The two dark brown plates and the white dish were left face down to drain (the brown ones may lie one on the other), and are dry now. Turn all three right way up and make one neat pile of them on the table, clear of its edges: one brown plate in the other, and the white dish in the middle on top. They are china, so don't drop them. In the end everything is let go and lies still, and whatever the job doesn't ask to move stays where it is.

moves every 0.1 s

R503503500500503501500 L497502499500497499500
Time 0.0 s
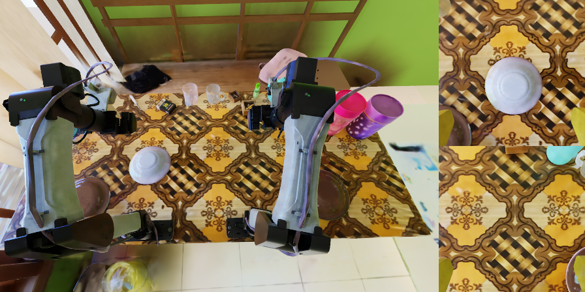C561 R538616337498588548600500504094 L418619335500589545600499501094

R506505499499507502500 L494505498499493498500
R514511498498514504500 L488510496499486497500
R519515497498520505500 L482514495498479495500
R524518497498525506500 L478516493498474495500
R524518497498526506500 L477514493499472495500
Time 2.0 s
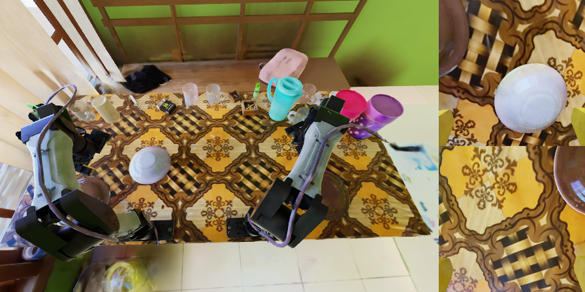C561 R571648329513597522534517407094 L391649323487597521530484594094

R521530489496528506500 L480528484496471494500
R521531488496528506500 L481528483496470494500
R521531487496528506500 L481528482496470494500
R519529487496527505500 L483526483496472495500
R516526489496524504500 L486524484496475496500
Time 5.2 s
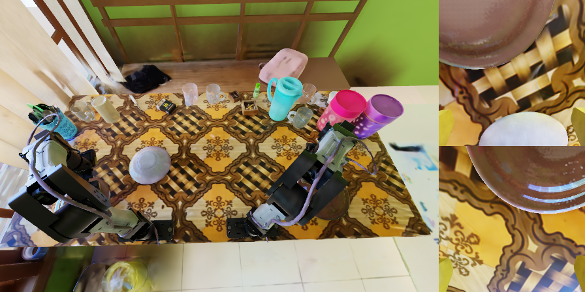C561 R585670320507600505467507406094 L380670311493600505463493593094

R502531501500518508500 L496532500501481493500
R504534503501522509500 L494537502502477492500
R505535506503524508500 L494536504503475492500
R506530506504522506500 L493532507504478494500
R505527506504520505500 L494528507505481495500
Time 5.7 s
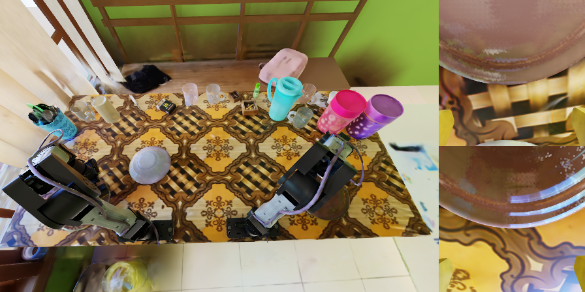C561 R586684318496600500444498417094 L378684309503600500439502580094

R506521507504514503500 L494522507505486497500
R506517507504509502500 L494517506504490498500
R506513505504505501500 L493513505504495499500
R507511503504503501500 L494512504504497499500
R507510501503501500500 L494511501503499499500
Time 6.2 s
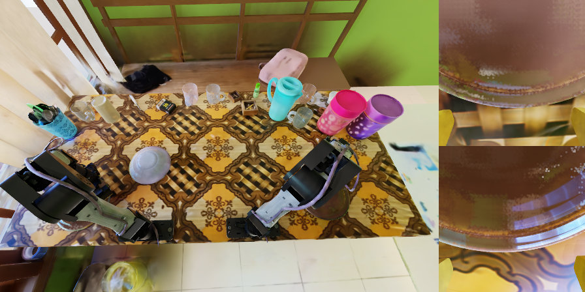C561 R588691318494600502435498424094 L376691308505600502431502572094

R508510500 L494511500503500499500
R507509500 L494510499
R508509499 L494510499503501500500
R509508496503498500500 L493509497503502500500
R511508493502498500500 L491509494
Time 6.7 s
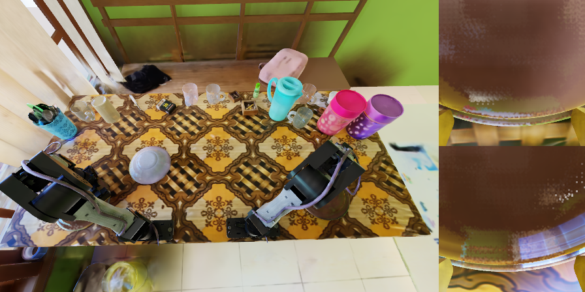C561 R591693317494600504434499425094 L373693307505600505430500572094

R513508487 L488509488
R515508481 L485507483
R519507476498497499500 L481505478498503501500
R522506472497497498500 L478505475497503501500
R523505470495496497500 L477506474496503502500
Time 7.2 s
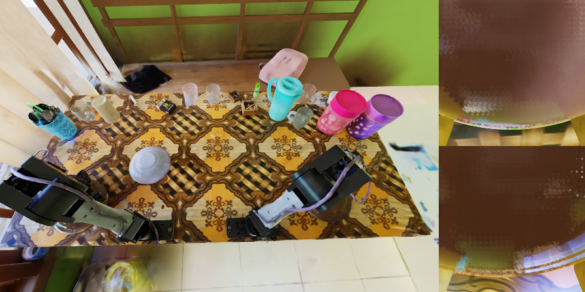C561 R594692312491599510433501426094 L369692302507599509429498571094

R524503469495496497500 L477505473495503502500
R524505469494496497500 L479506473495504502500
R523506470494496497500 L478507473495504502500
R522506470494496498500 L477505473495503502500
R522505471495496498500 L477502474496503502500
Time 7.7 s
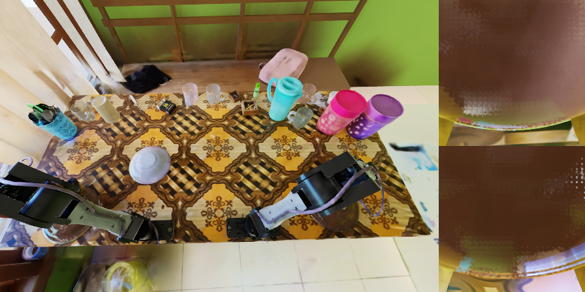C561 R601692304492599509433502426094 L363692293507599509429499571094

R523506470495496498500 L476502474496503502500
R523506470495496498500 L477504474496503502500
R523506471495496497500 L477504476497503502500
R523506471495496497500 L478506476497503501500
R523505471495497497500 L477507476497503502500
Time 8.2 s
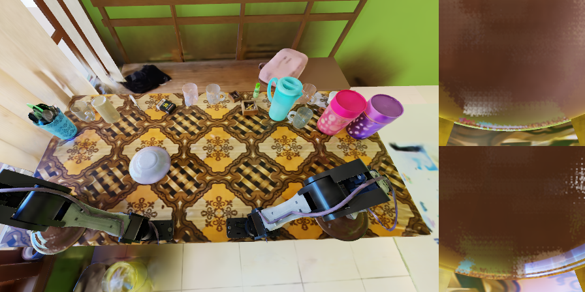C561 R607692295492599509433501426095 L356692285507599508429500570094

R524506471495497498500 L477507476497504502500
R524508471496497497500 L476507476497504502500
R524508471496497497500 L476506475497503502500
R523508471496496497500 L475505474497503503500
R525508471495496497500 L475504474496503503500
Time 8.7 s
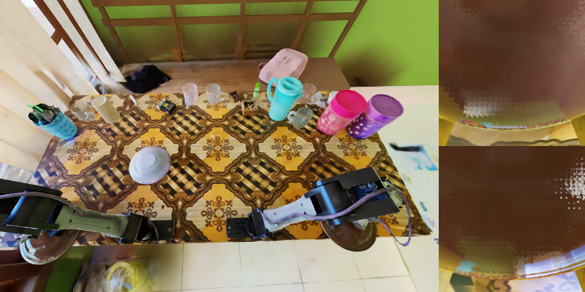C561 R612692287491599509433501426095 L350692277508599508429500571094

R524508473495496497500 L476504477497503503500
R526505472495496497500 L477502479497503503500
R524491476498496492500 L484488486500502507500
R515478481501498487500 L491474492503502511500
R504461493506497483493 L499457498506502517492
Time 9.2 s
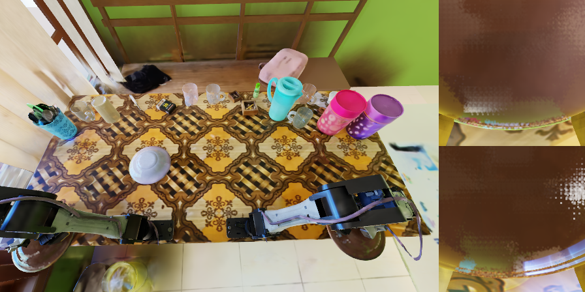C561 R616691280494599509433503426093 L346690271505600508430497571093

R498446502510497479493 L504441503510501522492
R499444499514498476490 L505443500514501524489
R499451494518498476493 L504452494517502524493
R498468481519497479489 L505472482518503521489
R499480473520495480492 L505484474518504520492
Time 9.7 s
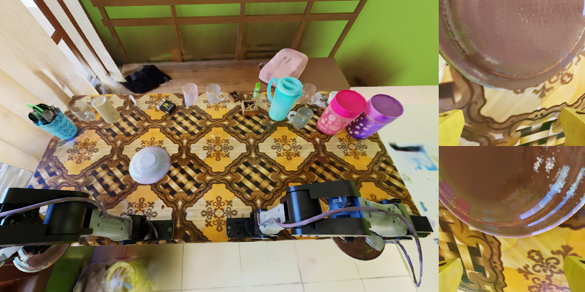C561 R611675272517596523432528432077 L353674264481596521429471565076

R503486479517493482500 L500488480515506518500
R505487479516492480492 L497487480515507520492
R506485478516491478492 L495485479515508522492
R506485480515491478495 L496487478514508522495
R505484474515492477491 L497487475514508523491
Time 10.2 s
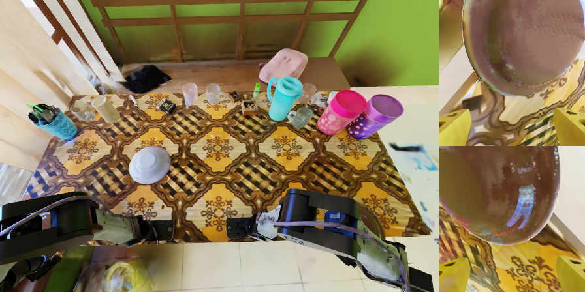C561 R608675257531587538436549441065 L356673250466587536434451556064

R505485477515491477492 L497488478513509523491
R504487479515491479500 L497491480513508521495
R505490489511492484500 L496492491510508516500
R506488493510492485492 L494489494509508516492
R509484494508492484492 L492488494508507515492
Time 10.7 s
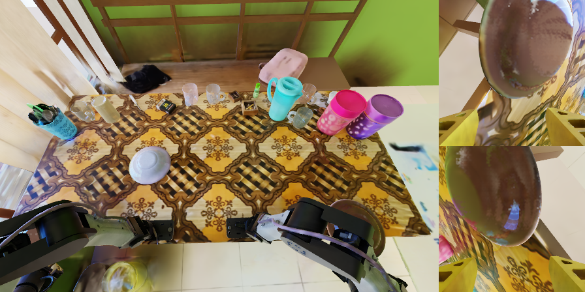C561 R606675248541576550445565447054 L359674241456576547443435551052

R510485491508494485495 L491488490507505515500
R509486489507495486500 L491489490506504514500
R508486493506495487500 L492488493506504513500
R509487496506495488500 L491488494505504512500
R509488497506496488500 L490489495505503512500
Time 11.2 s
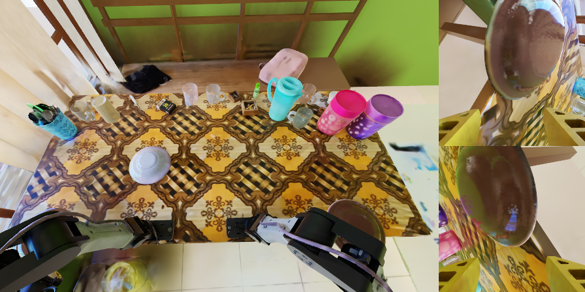C561 R606675244545570556450571451051 L359674237451570552449429547050

R510489497506497489500 L490490496505503511500
R509489496505497489500 L490491496505502511500
R510489497504498489500 L489491497504502510500
R510488499503498490500 L489490499503502509500
R511488502503498491500 L488490501502502508500
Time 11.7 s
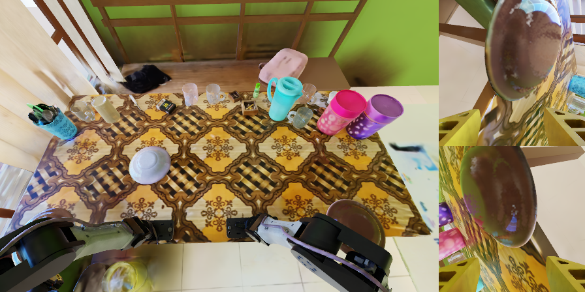C561 R606676242547566558453575453051 L359675236449566555452425546050

R511490503502498492500 L488490502502502508500
R512491503502498492500 L487492502502501508500
R500500500500500500500 L500500500500500500500
hold
hold
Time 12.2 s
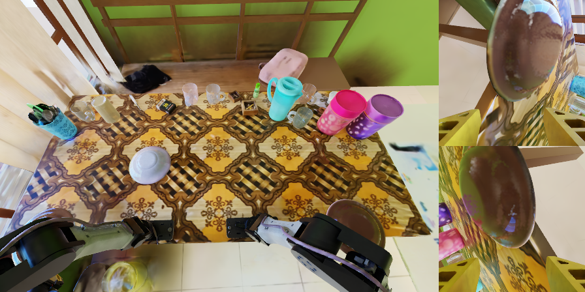C561 R606676242547567558453574452051 L359676235450567554451426547050

R501498501 L499498502
R502497502 L498497502
R502497502 L498497502
R502497502 L498497502
R502497502 L497497502
R502497502 L497497502
R502497501 L498497501
R502498501 L498498501
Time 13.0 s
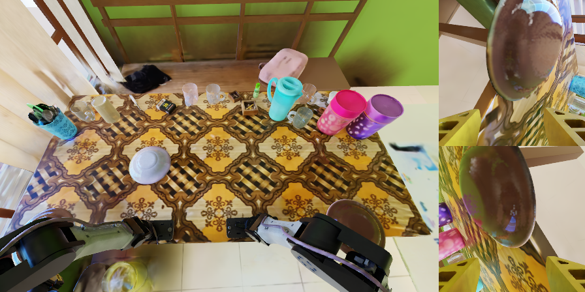C561 R606676242547567558453574453051 L359675235450567555451426546050

R501499501 L498498501
hold
hold
hold
hold
R502504500502500497500 L498504499502500503500
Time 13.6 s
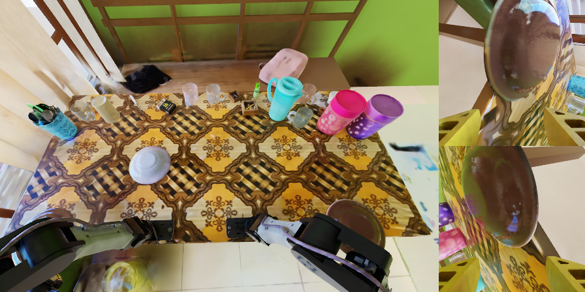C561 R606676243547566559453575454051 L359675236449566555452425545050

R503508500504500494500 L497509499504500506500
R505518500509500489500 L495519499509501512500
R506525500513499484500 L494528498513500516500
R508528498516499480500 L492533497515500521500
R511527499516499476500 L489531497515500524500
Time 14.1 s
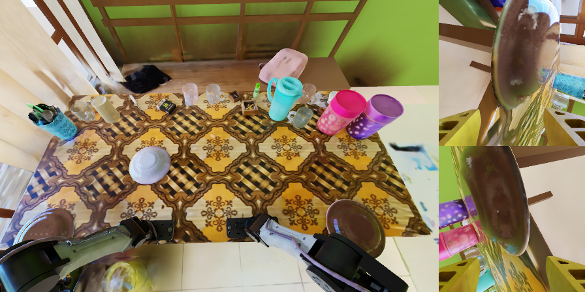C561 R607686244553549569461586469051 L358685236442549565460413530050

R513521501514500475500 L487525498512500525500
R516515501511500475500 L485520498510500525500
R519506503506500479500 L481509500505499521500
R522500506502501483500 L479503504502499517500
R522496512499500488500 L479498511500499511500
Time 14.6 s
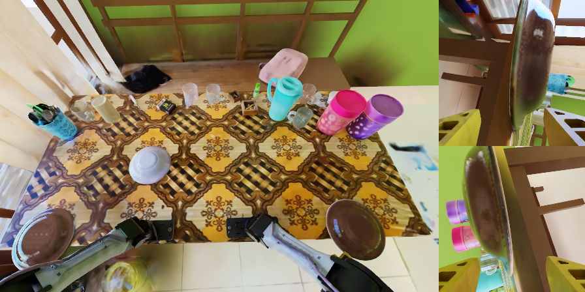C561 R611694247561527574479596483051 L353693238434527570479404518050

R521496516499500492500 L479499516500500507500
R518492510499501495495 L484496511499499504495
R516486503498502495495 L485489502498498505494
R514478497497502495489 L487481495497498505489
R511475497498502495491 L490477495497498504491
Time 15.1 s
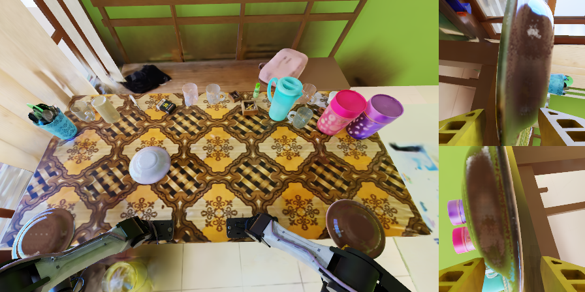C561 R615693251562525574481597483040 L348692243434525570481403516040

R509470499498501496486 L492472498498499503486
R507467502499500497490 L494469501499499503490
R507465504499500498480 L493467503499500503479
R507463505499500498484 L493466504499500503484
R507461507500500498484 L492464505499500503484
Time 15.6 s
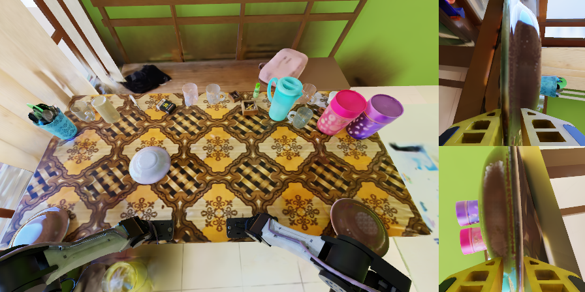C561 R617683252563525574482597482011 L346683244433525570481403517010

R508461507500500498492 L492463506500500502492
R509459510500500498492 L490460508500500502492
R511457512500500498495 L488459509500500502494
R510455512 L489457510500500502495
R510454509 L490457508
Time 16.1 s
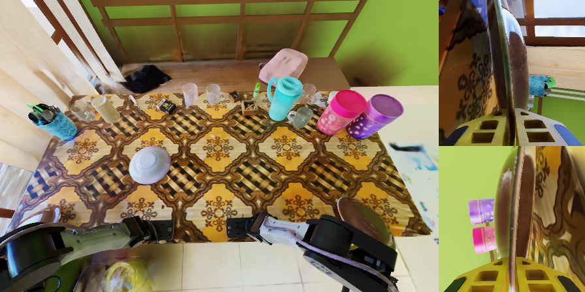C561 R620670256562525574482597483004 L343669247433526570481403518004

R508454506 L493456505
R507449503 L494452503
R507454501500500495498 L495457501500500505497
R507460500499499492498 L493463499499501508497
R506468500499498491498 L494472499499501508497
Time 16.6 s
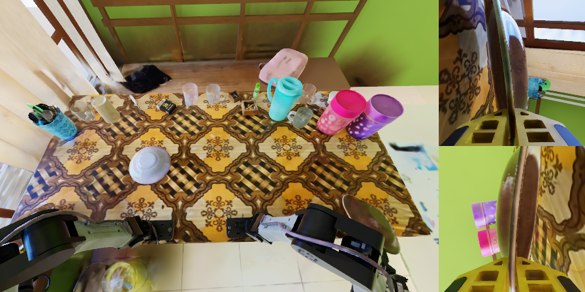C561 R621663257562529573475595483004 L343662249433529569475405517004

R505473501499498491498 L495477499500502508497
R506473500499498490498 L494477499499502509497
R507472499498498489498 L494476499499502510497
R507473499499498489498 L494477499498502511497
R505478500500498491498 L496481500499502509497
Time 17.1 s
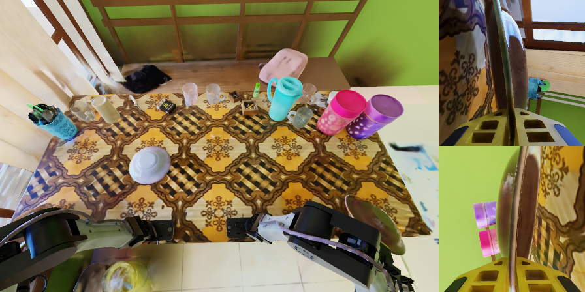C561 R622659257563529572478596481004 L342659248433529568477404518004

R503486502501498493498 L497485501500502507497
R501494503502498496498 L498491501501502505497
R500498502502499498498 L499496501501501503497
hold
hold
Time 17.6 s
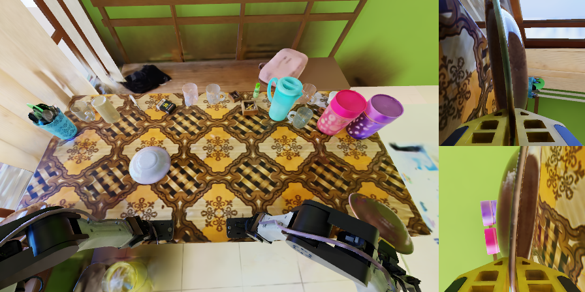C561 R623655257563525574483597482004 L341656248432525569483403518004

R499502500 L501502500
R498503500 L501502501
R498503500 L501502501
R498503500 L501502501
R498503500 L501503501
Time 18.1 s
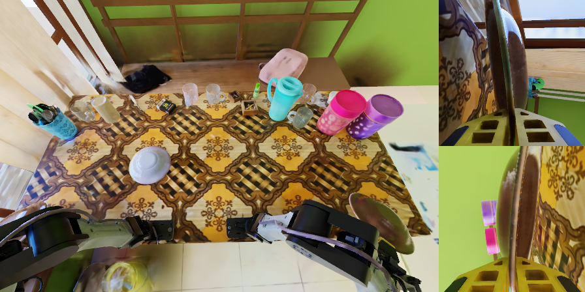C561 R623655257563524574484597482004 L341656248432524569484403518004

R498503500 L502503501
R499503500 L502503501
R499502500 L502503501
L501502501
hold
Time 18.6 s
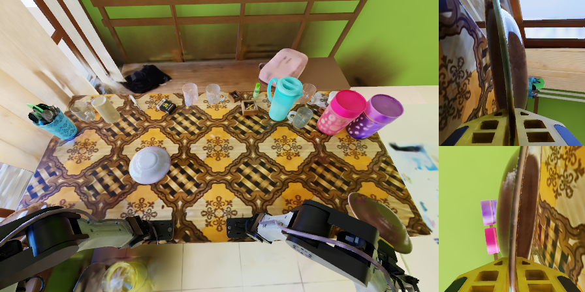C561 R622656257563525574483597482004 L341656248432525569483403518004

hold
hold
R499499502499499499498 L502497505498501502497
R498498504498498498498 L505492510495503504497
R496495510495496494498 L509483520490505508497
R493491516492494491498 L512477526486507511497
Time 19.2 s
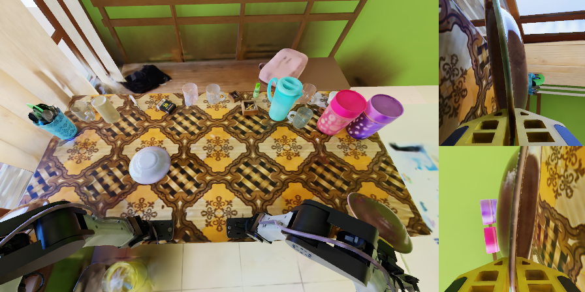C561 R622656258563525574485597480004 L343652253434524571489403523004

R493491516493494492498 L511482522488506509497
R493490519491493491498 L511484522486506509497
R492491520490493490498 L512488523485506509497
R492494517492494492498 L510493519487505507497
R492493519490493490498 L511491523485506509497
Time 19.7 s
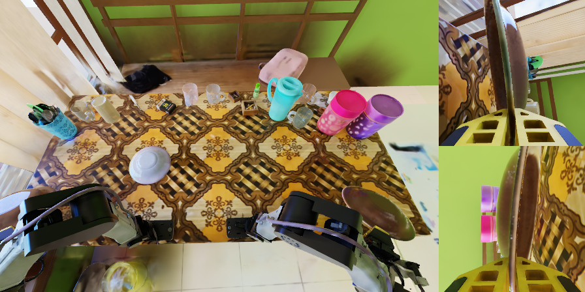C561 R619651265559524577499596471004 L348642264438524575508407536004

R492493519489493489498 L511492524483506510497
R493495516491494492498 L508498517485504507497
R492494517490494491498 L509498520484505508497
R492495518488493490498 L509499523482506510497
R494498514490495492498 L506504516484503507497
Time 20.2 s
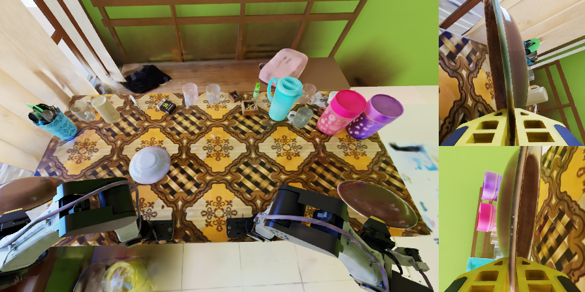C561 R616647272555524580514592463004 L354636276443527578526416548004

R493498516489494491498 L507503520483505509497
R493500515488494490498 L507504522482506510497
R491500518486492488498 L508506527478507513497
R490500520485491487498 L510504532477508515497
R489502519485491487498 L509503530477508516497
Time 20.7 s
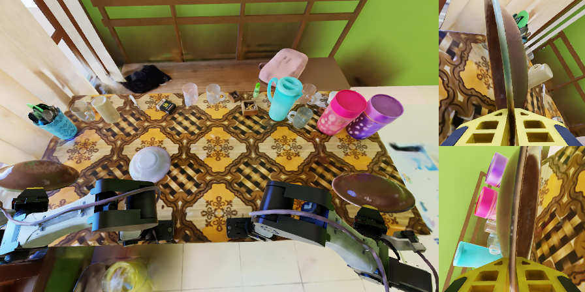C561 R612643279550524583532584457004 L362634291452532582547430554004

R488504517485491487498 L506503528477507517497
R488506516485491487498 L505504526477506518497
R488507516485491487498 L506505525477505519497
R488507516485491487498 L508504523478504520497
R488507516485491487498 L508502521478504522497
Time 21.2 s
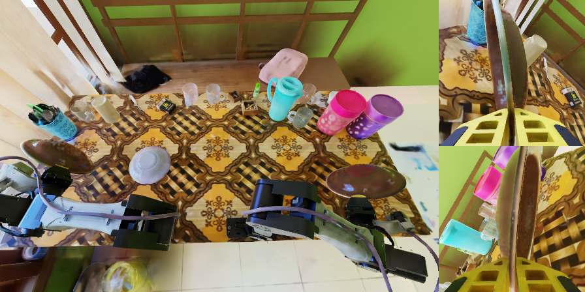C561 R607642287543526586552571452004 L374634307463540584570452553004

R492507510487494491498 L498503509483499518497
R492508510488494491498 L498503508484499519497
R492508511487494490498 L500503509484499520497
R493508509489495492498 L497501508486498519497
R492506510488494491498 L502498510488500520497
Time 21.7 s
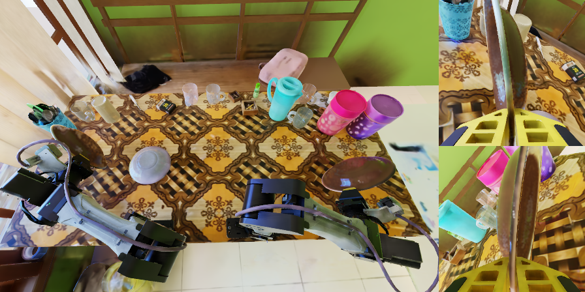C561 R604642292539529587565559452004 L385635316470545584584470546004

R493506510488494491498 L502497510488500523497
R494507509488495492498 L498497508489498521497
R493507510488494491498 L501495511490500523497
R493507510488494490498 L501494513491499524497
R494508508489495492498 L495494511492497523497
